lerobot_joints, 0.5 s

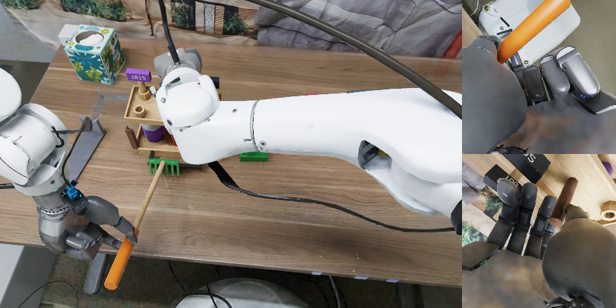R joints 32 10 -109 -74 19 -56 3, 622 249 214, 19 52 -83, 96 7 26, 19, tips -74 148 233, -75 178 230, -92 134 186, -105 129 162, -108 128 139. L joints -87 68 170 -122 -138 51 41, 280 258 165, -34 -77 -53, -32 63 -71, 17, tips -69 147 217, -68 177 218, -36 153 135, -15 153 131, 1 157 123. Camera 98 48 786, 54 7 -84, 12 -99 0
{"right_j1.pos": 32.3, "right_j2.pos": 9.5, "right_j3.pos": -108.7, "right_j4.pos": -74.0, "right_j5.pos": 19.4, "right_j6.pos": -56.3, "right_j7.pos": 3.4, "right_grip.pos": 20, "right_thumb_x.pos": -74.1, "right_thumb_y.pos": 147.9, "right_thumb_z.pos": 232.6, "right_index_x.pos": -74.5, "right_index_y.pos": 177.9, "right_index_z.pos": 229.9, "right_middle_x.pos": -91.7, "right_middle_y.pos": 133.9, "right_middle_z.pos": 185.8, "right_ring_x.pos": -105.0, "right_ring_y.pos": 129.2, "right_ring_z.pos": 162.1, "right_little_x.pos": -107.6, "right_little_y.pos": 127.6, "right_little_z.pos": 139.4, "left_j1.pos": -86.8, "left_j2.pos": 68.4, "left_j3.pos": 169.8, "left_j4.pos": -121.6, "left_j5.pos": -138.1, "left_j6.pos": 51.3, "left_j7.pos": 40.7, "left_grip.pos": 18, "left_thumb_x.pos": -69.1, "left_thumb_y.pos": 147.2, "left_thumb_z.pos": 217.3, "left_index_x.pos": -68.3, "left_index_y.pos": 177.1, "left_index_z.pos": 218.1, "left_middle_x.pos": -35.6, "left_middle_y.pos": 153.1, "left_middle_z.pos": 135.0, "left_ring_x.pos": -15.0, "left_ring_y.pos": 153.1, "left_ring_z.pos": 130.5, "left_little_x.pos": 1.4, "left_little_y.pos": 157.3, "left_little_z.pos": 122.9}

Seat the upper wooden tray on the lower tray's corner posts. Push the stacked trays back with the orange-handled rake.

{"right_j1.pos": 31.6, "right_j2.pos": 10.3, "right_j3.pos": -109.0, "right_j4.pos": -72.4, "right_j5.pos": 19.0, "right_j6.pos": -55.6, "right_j7.pos": 3.3, "right_grip.pos": 0, "right_thumb_x.pos": -74.0, "right_thumb_y.pos": 147.8, "right_thumb_z.pos": 232.7, "right_index_x.pos": -74.5, "right_index_y.pos": 178.0, "right_index_z.pos": 230.0, "right_middle_x.pos": -91.7, "right_middle_y.pos": 133.9, "right_middle_z.pos": 185.8, "right_ring_x.pos": -105.0, "right_ring_y.pos": 129.2, "right_ring_z.pos": 162.1, "right_little_x.pos": -107.5, "right_little_y.pos": 127.6, "right_little_z.pos": 139.1, "left_j1.pos": -82.5, "left_j2.pos": 70.1, "left_j3.pos": 166.0, "left_j4.pos": -124.7, "left_j5.pos": -139.9, "left_j6.pos": 48.2, "left_j7.pos": 45.3, "left_grip.pos": 0, "left_thumb_x.pos": -69.1, "left_thumb_y.pos": 147.1, "left_thumb_z.pos": 217.3, "left_index_x.pos": -68.3, "left_index_y.pos": 177.0, "left_index_z.pos": 218.1, "left_middle_x.pos": -35.7, "left_middle_y.pos": 153.1, "left_middle_z.pos": 134.9, "left_ring_x.pos": -15.0, "left_ring_y.pos": 153.1, "left_ring_z.pos": 130.5, "left_little_x.pos": 1.4, "left_little_y.pos": 157.2, "left_little_z.pos": 123.0}
